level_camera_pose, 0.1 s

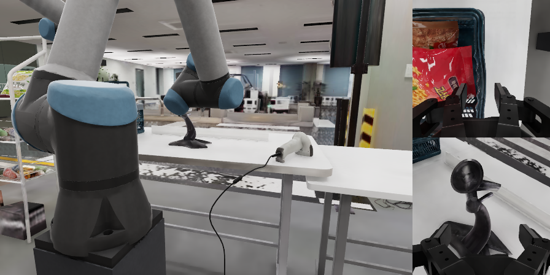R -59 82 970, -14 58 80, 93 -20 30, 85. L -518 26 1081, 0 100 1, -28 1 -96, 36. Camera 225, 0 19 98, 100 0 0
R485520493486558580593480530085 L370506520500600501472501404036

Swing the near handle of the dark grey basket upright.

R485520493486558580593480531085 L370509520500600500471500404036
